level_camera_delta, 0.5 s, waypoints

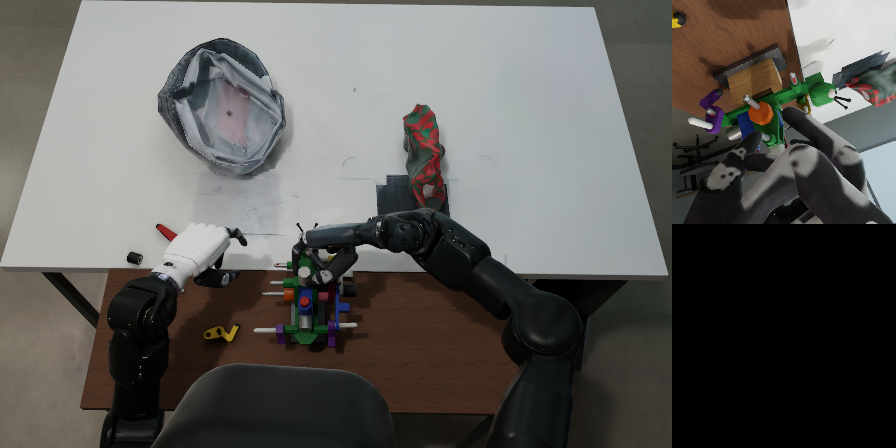R -51 930 415, -67 25 -70, -72 -1 69, 18, tips -74 91 151, -80 133 160, -83 101 130, -110 121 131, -96 103 84. L -159 936 454, 78 62 2, 22 -32 92, 42, tips 65 92 156, 70 153 161, 74 111 130, 101 133 132, 88 112 84. Camera 1102, 1 87 49, 100 -1 0

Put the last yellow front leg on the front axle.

R501503501499502498482t500500500i500500500r500500500 L479512471517514539506i500499500m500500500
